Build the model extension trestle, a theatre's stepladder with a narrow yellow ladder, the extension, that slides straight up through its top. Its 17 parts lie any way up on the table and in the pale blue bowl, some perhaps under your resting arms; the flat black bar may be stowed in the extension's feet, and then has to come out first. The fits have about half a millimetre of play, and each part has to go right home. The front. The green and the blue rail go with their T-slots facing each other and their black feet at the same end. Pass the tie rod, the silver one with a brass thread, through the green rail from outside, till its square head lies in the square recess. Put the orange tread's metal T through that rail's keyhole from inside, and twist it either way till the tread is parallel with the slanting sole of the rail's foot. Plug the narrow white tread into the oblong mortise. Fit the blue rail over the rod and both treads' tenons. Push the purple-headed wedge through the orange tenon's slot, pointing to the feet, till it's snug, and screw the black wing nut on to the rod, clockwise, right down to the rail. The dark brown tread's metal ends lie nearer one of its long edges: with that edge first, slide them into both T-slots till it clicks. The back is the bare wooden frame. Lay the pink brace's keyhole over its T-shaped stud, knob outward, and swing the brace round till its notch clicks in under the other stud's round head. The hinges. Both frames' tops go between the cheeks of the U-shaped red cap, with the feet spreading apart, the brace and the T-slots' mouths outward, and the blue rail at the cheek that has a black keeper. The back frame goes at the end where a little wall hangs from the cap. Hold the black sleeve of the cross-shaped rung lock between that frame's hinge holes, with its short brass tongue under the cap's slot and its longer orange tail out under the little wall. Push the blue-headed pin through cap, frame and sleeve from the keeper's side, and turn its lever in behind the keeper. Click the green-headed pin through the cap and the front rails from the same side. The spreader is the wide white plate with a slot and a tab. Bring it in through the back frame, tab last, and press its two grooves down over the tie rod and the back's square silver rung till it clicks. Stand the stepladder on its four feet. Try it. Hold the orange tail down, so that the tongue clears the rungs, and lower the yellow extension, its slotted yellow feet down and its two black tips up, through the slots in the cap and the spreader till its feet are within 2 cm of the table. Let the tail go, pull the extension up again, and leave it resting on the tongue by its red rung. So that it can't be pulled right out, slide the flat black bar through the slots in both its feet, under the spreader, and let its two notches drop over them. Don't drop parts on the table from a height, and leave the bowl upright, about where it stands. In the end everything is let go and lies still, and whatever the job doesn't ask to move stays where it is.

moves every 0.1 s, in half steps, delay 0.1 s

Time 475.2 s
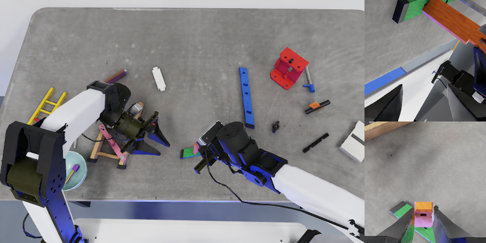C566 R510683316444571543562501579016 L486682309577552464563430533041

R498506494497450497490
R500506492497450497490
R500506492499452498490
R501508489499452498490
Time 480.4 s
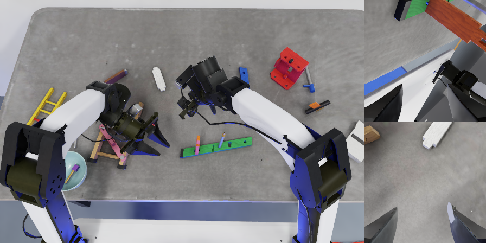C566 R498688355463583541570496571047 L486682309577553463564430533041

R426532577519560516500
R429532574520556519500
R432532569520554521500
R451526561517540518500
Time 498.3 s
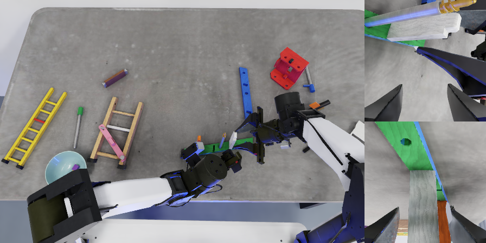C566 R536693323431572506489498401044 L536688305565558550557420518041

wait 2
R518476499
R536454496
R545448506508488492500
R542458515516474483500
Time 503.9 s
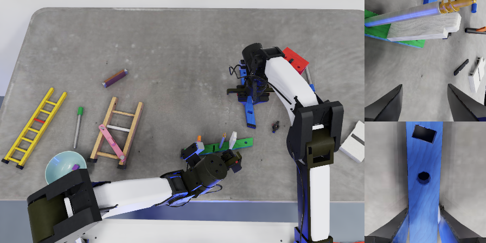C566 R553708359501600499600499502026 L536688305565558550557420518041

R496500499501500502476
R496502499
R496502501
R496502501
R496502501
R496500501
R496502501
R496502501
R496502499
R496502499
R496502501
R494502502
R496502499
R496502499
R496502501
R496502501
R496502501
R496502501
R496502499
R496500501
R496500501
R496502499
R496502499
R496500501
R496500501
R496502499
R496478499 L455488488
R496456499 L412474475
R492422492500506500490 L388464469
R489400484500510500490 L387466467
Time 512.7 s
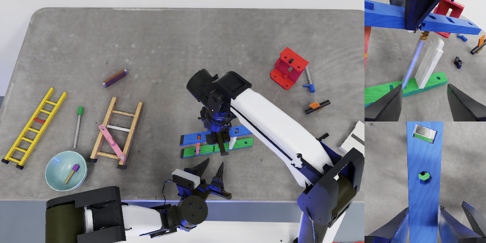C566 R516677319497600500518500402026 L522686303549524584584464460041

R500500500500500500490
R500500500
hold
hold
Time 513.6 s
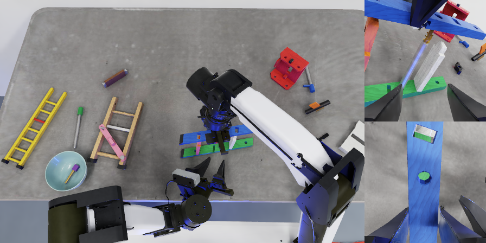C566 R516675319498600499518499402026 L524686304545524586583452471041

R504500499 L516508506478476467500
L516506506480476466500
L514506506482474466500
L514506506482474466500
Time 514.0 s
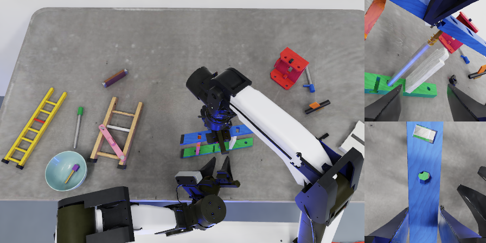C566 R517675319499600498518498402026 L527686306536526589573432490041

L514506506484474465500
L514506506486474464500
L515506508488474464500
L517506508488474464500
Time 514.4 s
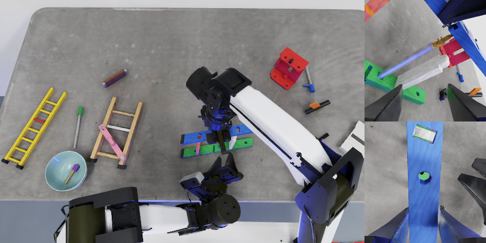C566 R517675319500600499518499402026 L530686307528526592556417507041

L516506506490474463500
L514508506492476465500
L507508502496484476500
L507506502496486478500
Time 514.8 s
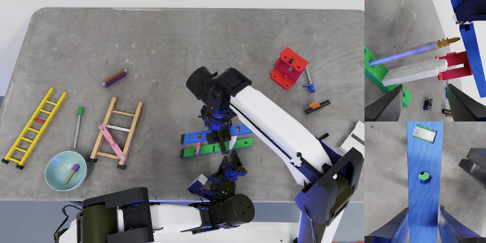C566 R517675319500600499518499402026 L533686309520526595535408517041

L510504506496482476500
L511506503496484478500
L509508504498484478500
L511508503499482473500
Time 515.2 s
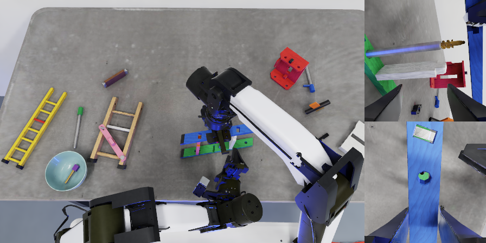C566 R517675319500600499518499402026 L535686310514524596517404522041

L509506504500484477500
L504506499499492488500
L499506498
L501504498
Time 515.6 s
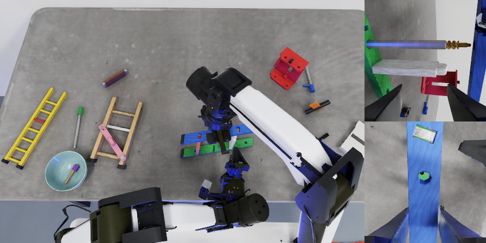C566 R517675319500600499518499402026 L536686310511524597507403523041

L502504499
hold
hold
L501504498
L501504498
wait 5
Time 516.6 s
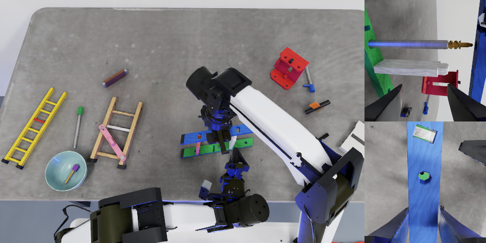C566 R517675319500600499518499402026 L536687310511524596508403523041

hold
hold
R500502500502500499490
R498502501
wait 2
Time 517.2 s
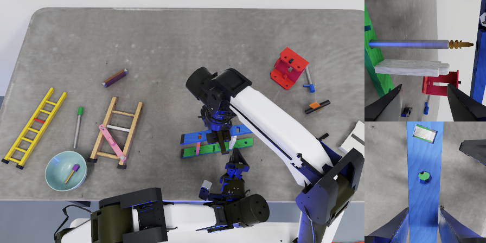C566 R517675319500600499518500402026 L536687310511524597508403523041

hold
hold
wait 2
R500506500
R500512500
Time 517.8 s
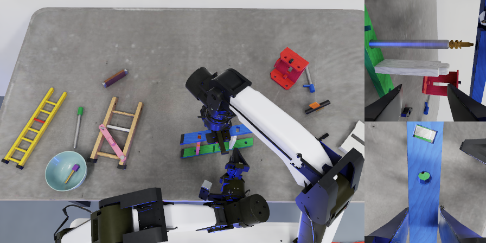C566 R517676319500600500518500402026 L536687310511524597508403523041

R500512500
R500510500
R500508500
R500512500
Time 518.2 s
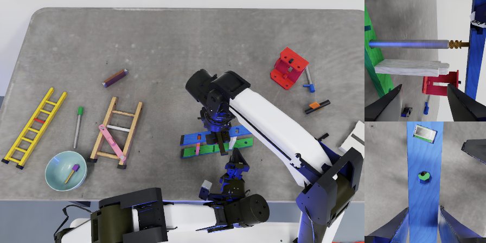C566 R517677319499600500518500402026 L536687310511524597508403523041

R500514500
R501516498
R500500500500500500490
R500500500
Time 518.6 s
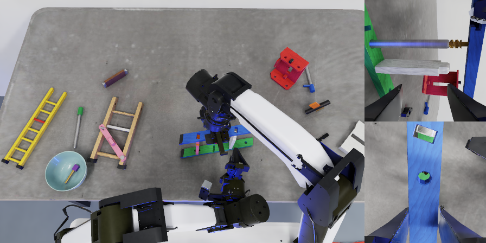C566 R516677320498600502518502402026 L536687310511524597508403523041

hold
hold
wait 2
R505494496
R509484495496500495490
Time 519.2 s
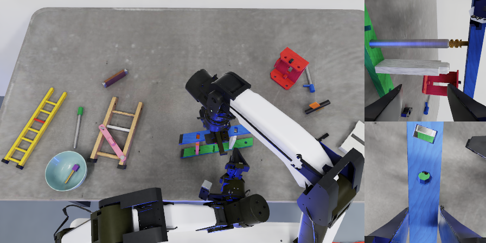C566 R516676319499600501518501402026 L536687310511524597508403523041

R507486496
R504492499
R502496499
R500496500
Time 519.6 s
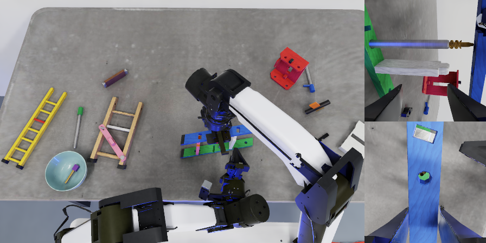C566 R517676319501600499518499402026 L536687310511524597508403523041

R500496500
R499496502
R499496502
R500496500
R500496500
R500496500
R500496500
R500496500
R500496500
R500496500
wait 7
R498500501
R497500503499498502490
R497500503
R496502501
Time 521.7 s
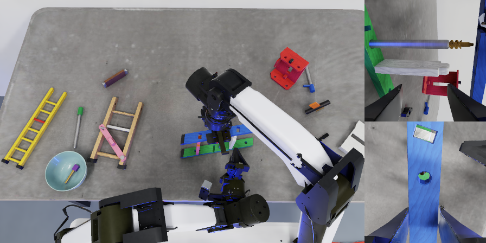C566 R517675319500600500518500402026 L536687310511524597508403523041

R496502499
hold
R496502501
hold
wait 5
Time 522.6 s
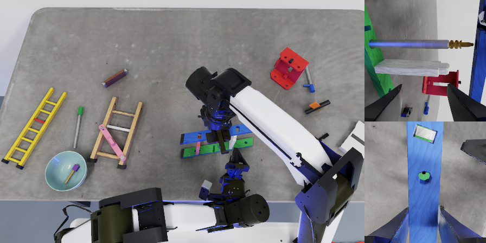C566 R517675319499600499518499402026 L536687310511524597508403523041

hold
R500504500
R500510500
R500512500
R500512500
R500510500
R500510500
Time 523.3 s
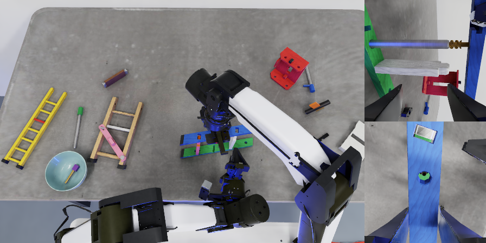C566 R517677319500600499518499402026 L536687310511524597508403523041

R500510500
R500510500
R500510500
R500510500
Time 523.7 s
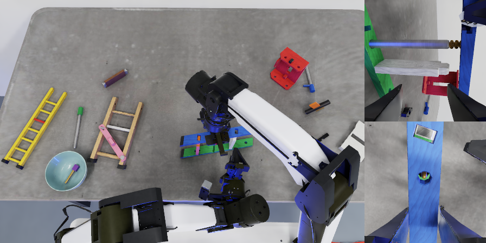C566 R517680319500600499518499402026 L536687310511524597508403523041

R500512500502502501490
R500514500
R500514500
R501514502
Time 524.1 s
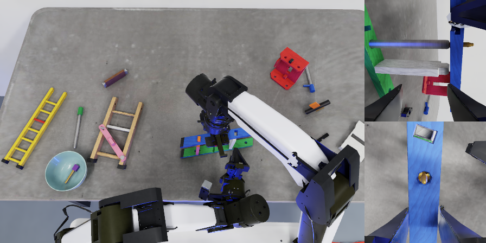C566 R517682319499600499518500402026 L536687310511524597508403523041

R501514502
R501512502
R499512498
R501514496498502499490
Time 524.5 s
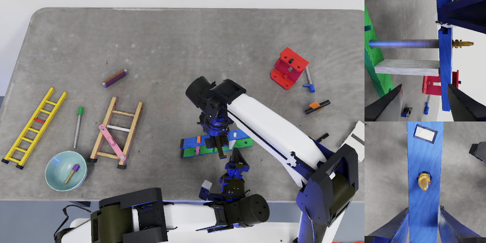C566 R517685319500600500518500402026 L536687310511524597508403523041

R498514494
R498518492496502499490
R498524492494502500490
R500500500500500500490
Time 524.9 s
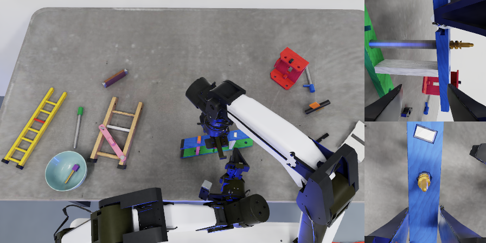C566 R517685319500600500518500402026 L536687310511524597508403523041

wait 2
R500504500
R500504500 L512458482499506511500
L521416463496514522500
L515386450495518528500
L501388450494518531500
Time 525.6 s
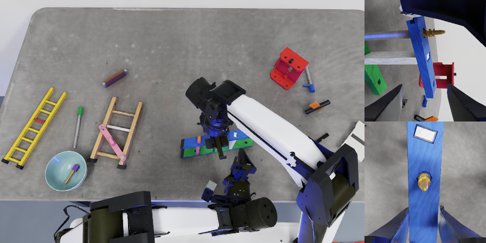C566 R517685319500600500518500402026 L539671303515527595520405523041

L480400458494518537500
L465400464492518538500
L447402475492516540500
L435406483492514540500
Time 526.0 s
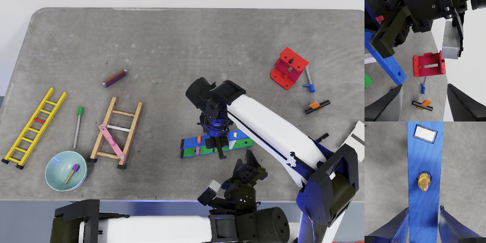C566 R517685319500600500518500402026 L534653298518533593539411524041

L419418493493512541500
L407426501491512542500
L395438510490510540500
L390446516488508539500
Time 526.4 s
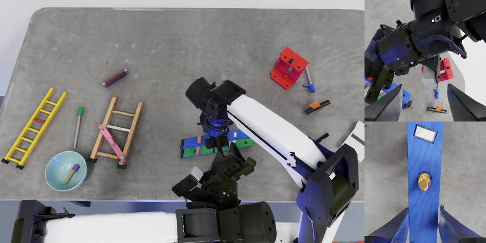C566 R517685319500600500518500402026 L515636298514542589562426525041

L387460519486508539500
L383470518486506539500
L378480517484506538500
L378486517483506536500
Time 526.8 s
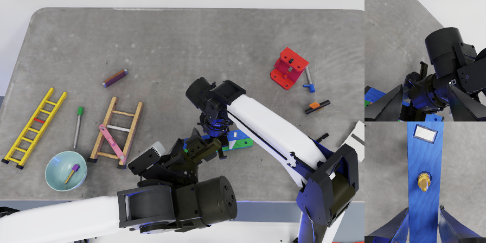C566 R517685319500600500518500402026 L496630302507551586576442529041

L377494513481504534500
L375504508481504534500
L375516499476504534500
L376518495475504530500
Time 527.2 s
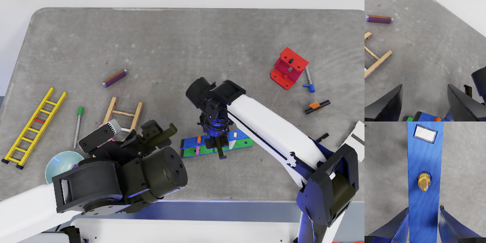C566 R517685319500600500518500402026 L470630305494563578586464535041

L380524486475506528500
L382528479472506526500
L386536469471508523500
L390542462470508521500
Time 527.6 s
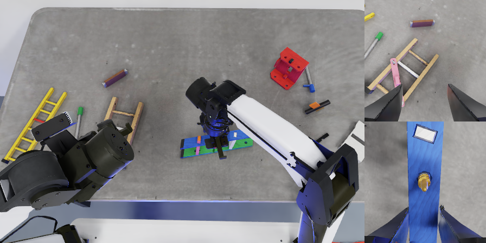C566 R517685319500600500518500402026 L449634302485572568590482539041

L399546449471510516500
L405550443470512512500
L417558434471514508500
L430564428474516505500
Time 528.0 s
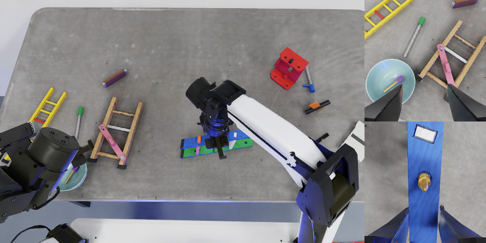C566 R517685319500600500518500402026 L427645290481583553592497538041

L449572429480520501500
L465572433487522499500
L485560452498524499500
L496548470504524501500
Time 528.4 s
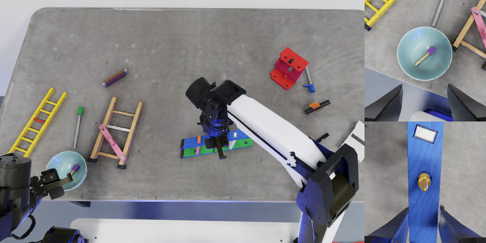C566 R517685319500600500518500402026 L419658278484587546595501531041

L504524491506518500500
L507506502506512500500
L506498507506506500500
L504498505506502498500
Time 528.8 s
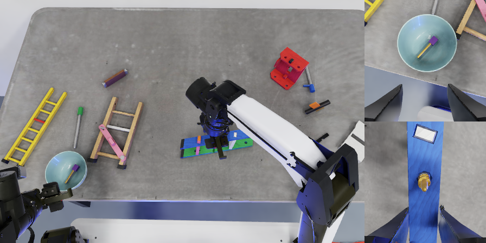C566 R517685319500600500518500402026 L420660277486587547597502525041

L503498503
L504498505
L505498505
L505498505
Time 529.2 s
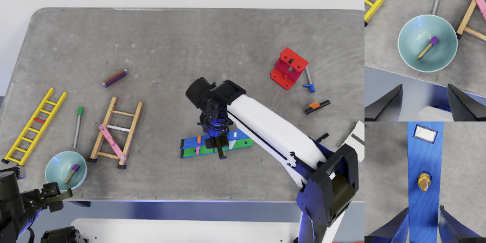C566 R517685319500600500518500402026 L419660277485587547597503525041

L503498503
L503498503
L505498505
L505498505
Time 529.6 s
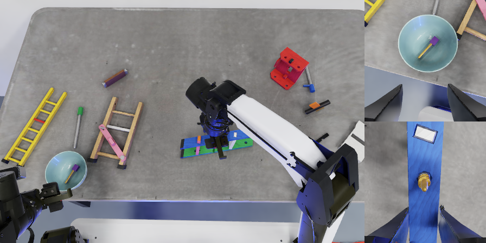C566 R517685319500600500518500402026 L419660277486587547597503524041

L503498503
L503498503
L503498503
L503498503
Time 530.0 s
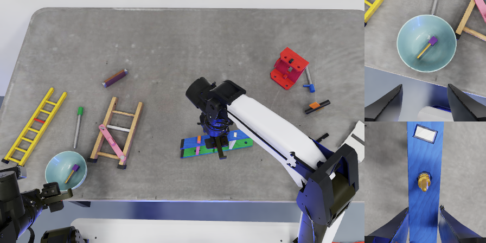C566 R517685319500600500518500402026 L419660277485587547597502525041

L503498503
L505498505
L505498505
L503498503
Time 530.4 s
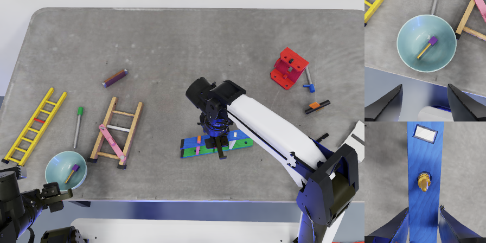C566 R517685319499600500518500402026 L420660277486587547597502525041

L503498503
L503498503
L503498503
L503498503
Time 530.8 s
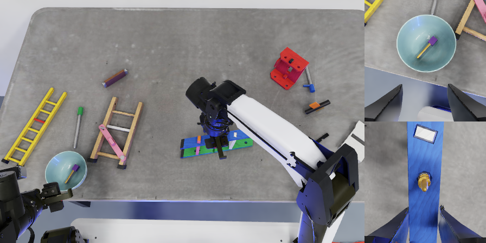C566 R517685319499600500518500402026 L419660277485587547597502526041

L503498503
L504498505
L505498505
L505496505
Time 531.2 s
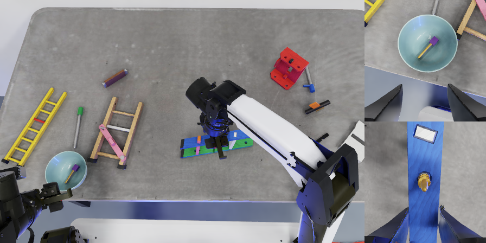C566 R517685319499600500518500402026 L419660277486587547597503525041

L503498503
L503498503
L503498503
L503498503
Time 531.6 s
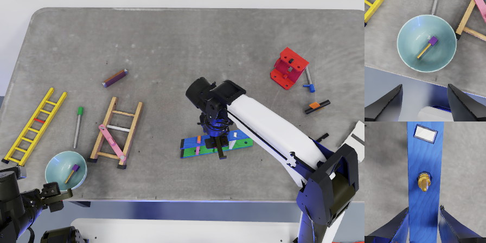C566 R517685319499600500518500402026 L419660277485587547597503526041

L503498503
L505498505
L505498505
L503498503
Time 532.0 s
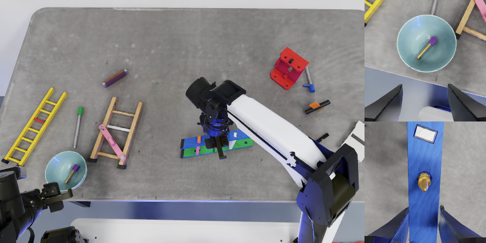C566 R517685319499600500518500402026 L420660277486587547597502525041

L503498503
L503498503
L503498503
L503498503
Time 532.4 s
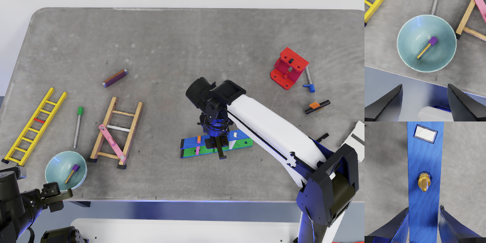C566 R517685319499600500518500402026 L419660277485587547597503526041

L505498505
L505498505
L503498503
L503498503
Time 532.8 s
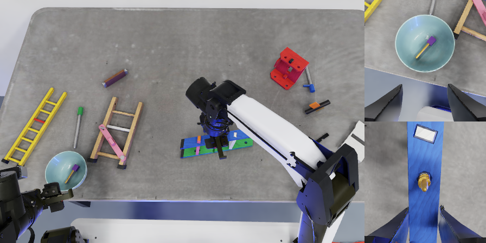C566 R517685319499600500518500402026 L419660277486587547597502525041

L503498503
L503498503
L504484507505482488500
L507470509506466476500
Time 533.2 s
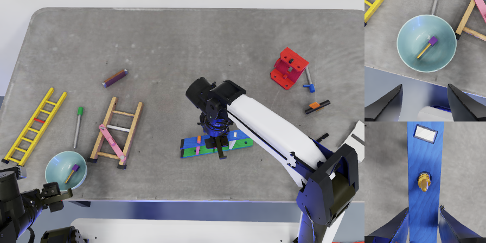C566 R517685319499600500518500402026 L419659277486588546595499531041

L507462510506452469500
L507466510505450467500
L508472512503450466500
L506476513503448466500
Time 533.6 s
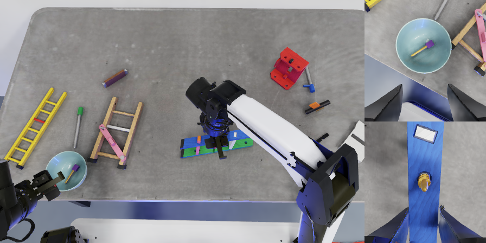C566 R517685319499600500518500402026 L420654279488590543582485555041

L504482515504448468495
L503486518504448468495
L501492520504448470494
L500496523504448470500
